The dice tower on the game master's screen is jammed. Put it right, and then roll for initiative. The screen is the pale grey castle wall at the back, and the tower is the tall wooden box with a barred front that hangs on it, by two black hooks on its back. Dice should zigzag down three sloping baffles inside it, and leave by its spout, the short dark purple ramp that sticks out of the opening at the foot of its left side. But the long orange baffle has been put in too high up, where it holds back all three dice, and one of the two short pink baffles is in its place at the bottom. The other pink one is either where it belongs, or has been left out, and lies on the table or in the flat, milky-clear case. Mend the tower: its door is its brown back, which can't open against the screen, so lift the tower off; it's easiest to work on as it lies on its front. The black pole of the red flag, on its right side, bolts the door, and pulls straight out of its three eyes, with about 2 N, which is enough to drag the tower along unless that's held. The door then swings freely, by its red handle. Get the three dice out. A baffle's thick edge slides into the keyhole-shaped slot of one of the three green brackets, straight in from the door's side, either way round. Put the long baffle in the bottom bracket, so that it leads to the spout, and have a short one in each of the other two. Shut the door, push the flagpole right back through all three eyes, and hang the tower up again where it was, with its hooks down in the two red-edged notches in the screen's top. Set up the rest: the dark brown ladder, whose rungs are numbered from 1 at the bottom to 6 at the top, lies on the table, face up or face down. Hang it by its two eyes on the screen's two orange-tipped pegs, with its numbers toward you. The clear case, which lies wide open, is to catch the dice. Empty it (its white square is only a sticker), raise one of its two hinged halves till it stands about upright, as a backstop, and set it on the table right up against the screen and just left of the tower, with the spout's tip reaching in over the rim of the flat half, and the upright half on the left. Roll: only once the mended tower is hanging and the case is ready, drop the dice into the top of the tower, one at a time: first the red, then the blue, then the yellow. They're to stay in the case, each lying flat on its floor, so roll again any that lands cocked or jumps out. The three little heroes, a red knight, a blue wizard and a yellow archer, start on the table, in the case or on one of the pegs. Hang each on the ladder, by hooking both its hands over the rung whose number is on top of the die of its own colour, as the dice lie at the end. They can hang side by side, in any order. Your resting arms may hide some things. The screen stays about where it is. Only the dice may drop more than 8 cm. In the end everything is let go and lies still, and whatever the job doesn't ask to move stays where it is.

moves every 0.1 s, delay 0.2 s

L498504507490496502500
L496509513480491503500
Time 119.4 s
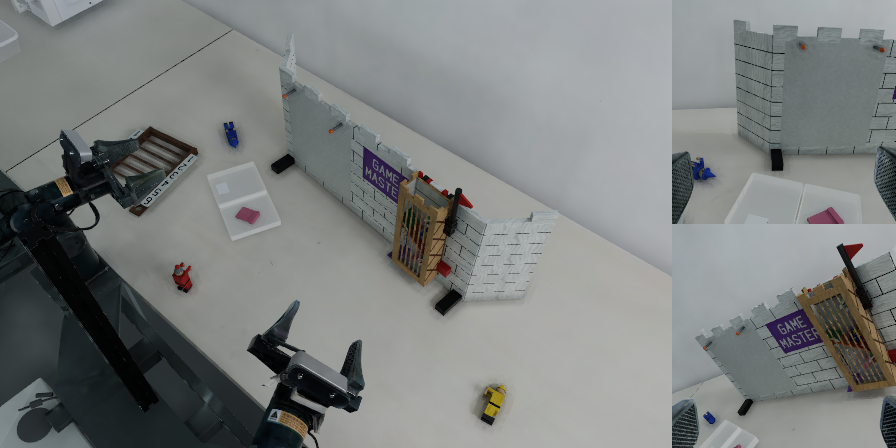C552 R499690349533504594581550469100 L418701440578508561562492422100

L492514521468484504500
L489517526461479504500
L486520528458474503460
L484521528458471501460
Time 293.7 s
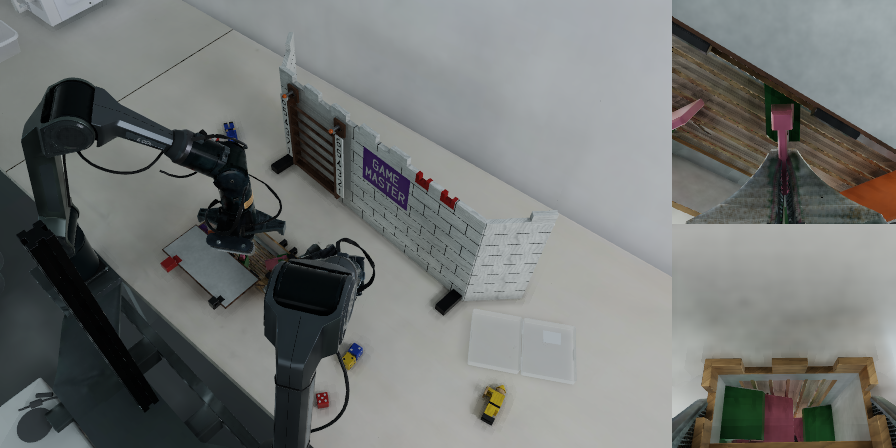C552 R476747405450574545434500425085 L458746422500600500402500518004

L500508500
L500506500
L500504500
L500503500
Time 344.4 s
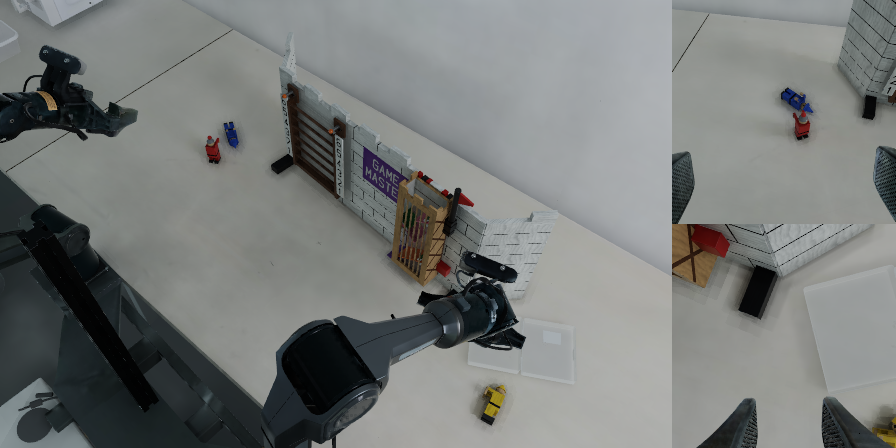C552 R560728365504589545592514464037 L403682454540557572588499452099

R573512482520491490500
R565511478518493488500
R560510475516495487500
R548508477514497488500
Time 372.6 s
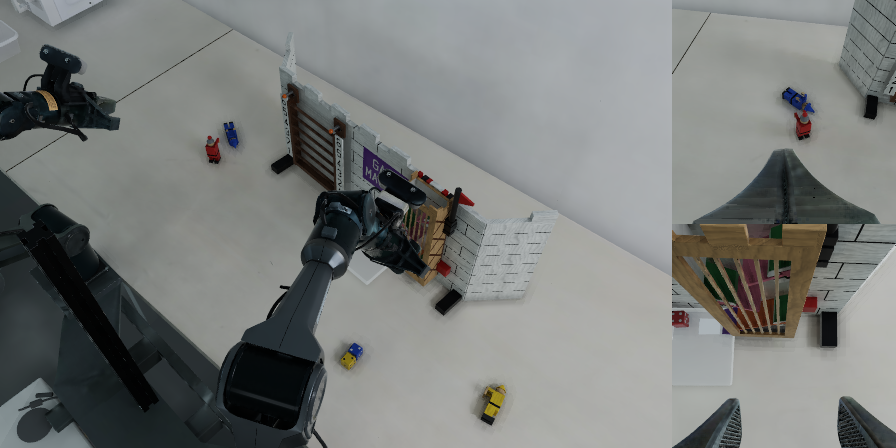C552 R525709385534588533573497432054 L403682454539558572588500452000

R468565465490493510500
R473555470492494508500
R476546474493495507500
R481535481495496506500
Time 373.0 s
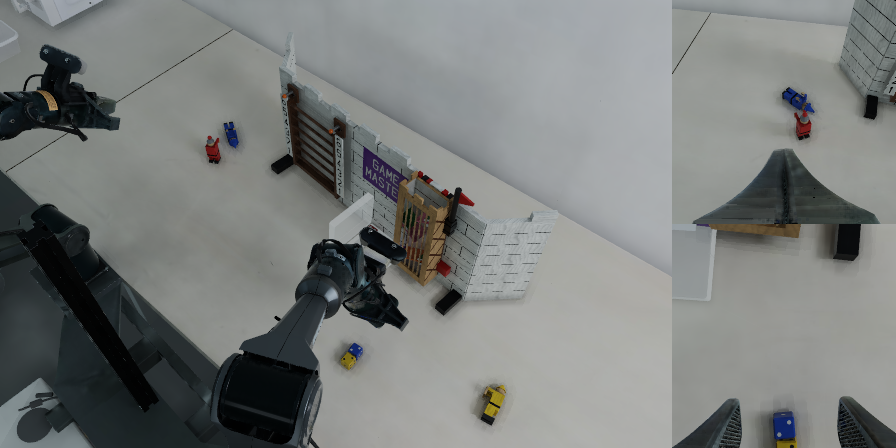C552 R516729373523594525577498437054 L403682454539558572588500452000

R484528485496497505500
R489520490496497503500
R492514493497498502500
R494511495497499502500
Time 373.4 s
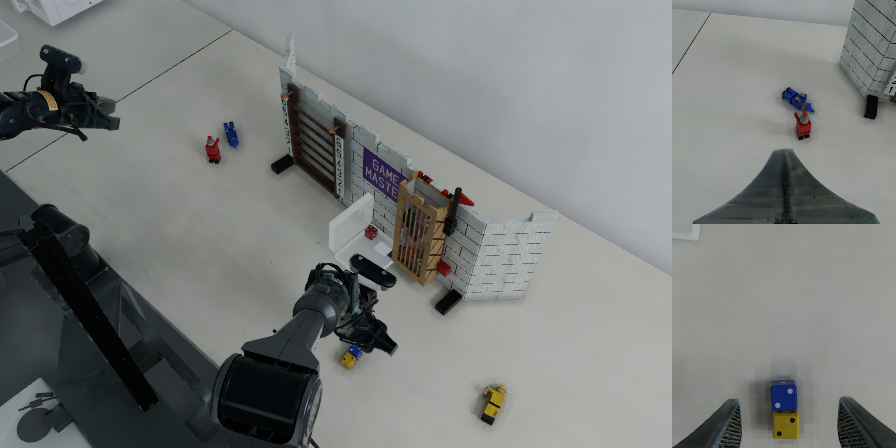C552 R512736368519595523579499439054 L403682454539558572588500452000

R494510495497499502500
R495509495497499502500
R495509494497499502500
R495508495497499501500
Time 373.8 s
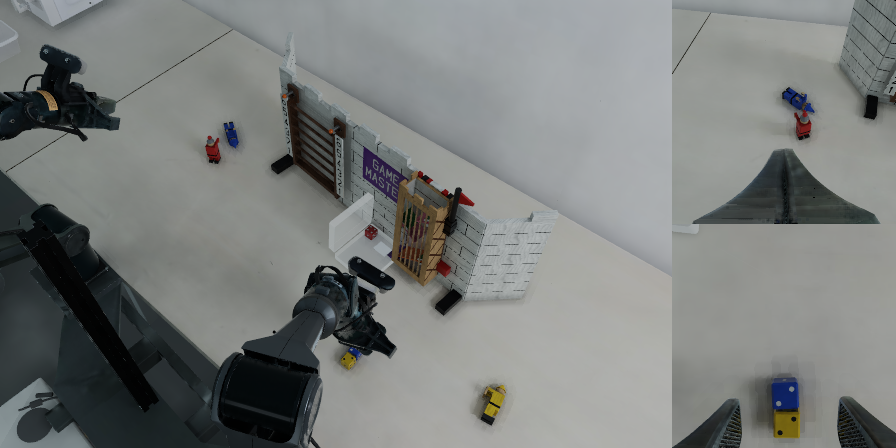C552 R511737368518596523579499439054 L403682454539558572588500452000

R497505497
R498502499
hold
hold
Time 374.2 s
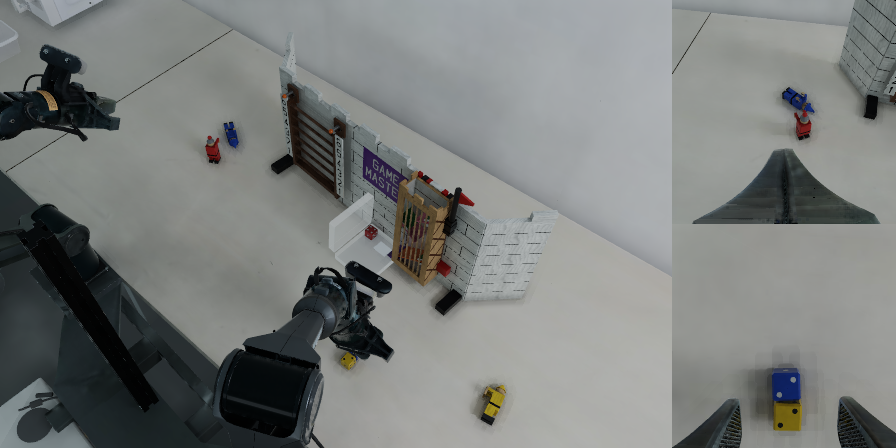C552 R510739367517596521580499440054 L403682454539558572588500452000

hold
R500512500500499500500
R500525501
R502531503
R505531505
R505524507
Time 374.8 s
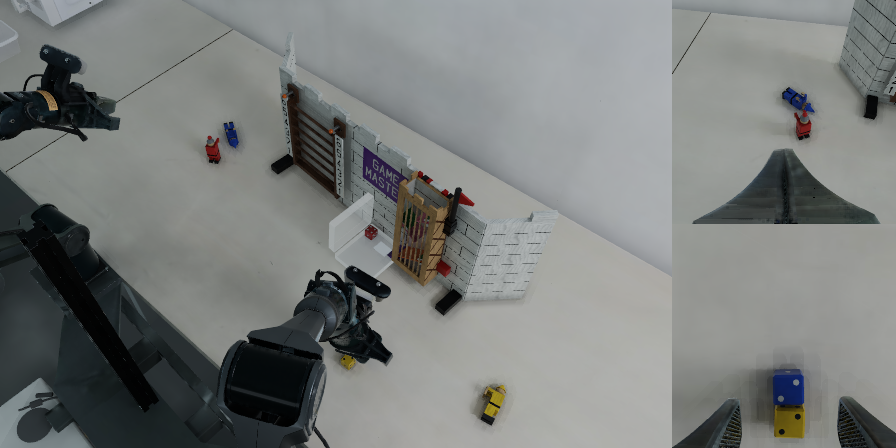C552 R510745367516597520581499441054 L403682454539558572588500452000

R505520506
R504511504
R504505502
R503501500
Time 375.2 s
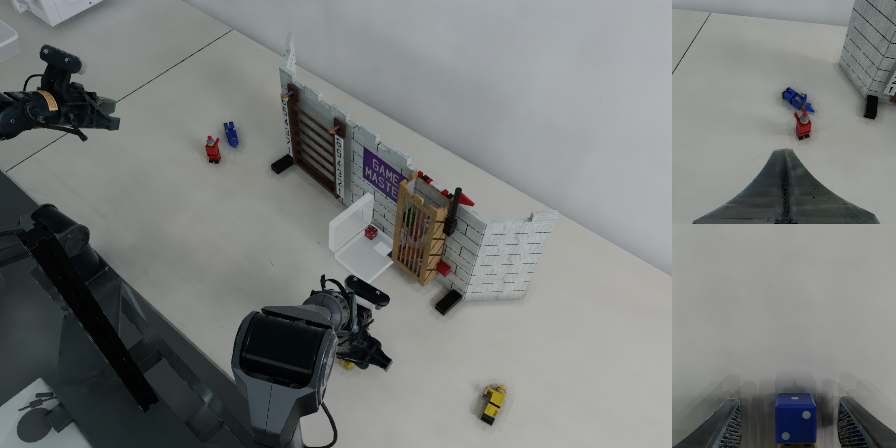C552 R510752369516596521581499442054 L403682454539558572588500452000

R503500499
R503500499
R503500499
R502500499
hold
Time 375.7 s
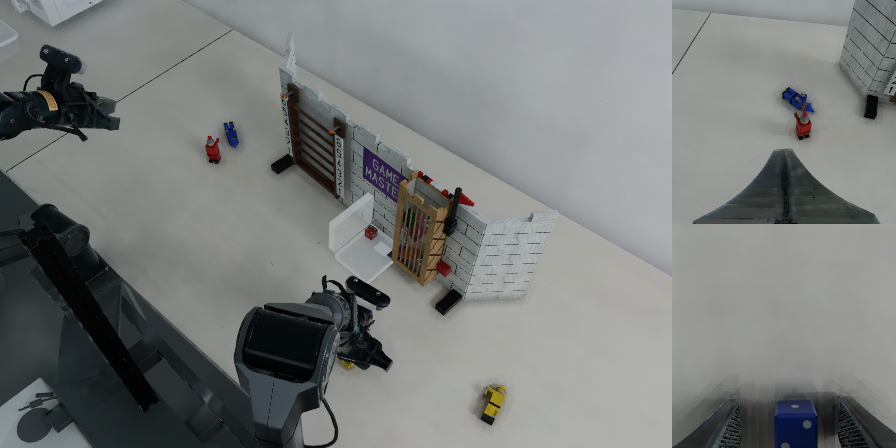C552 R511753369516596521581499441054 L403682454539558572588500452000

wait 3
R502500502
R503500503
R503500503
R502500503
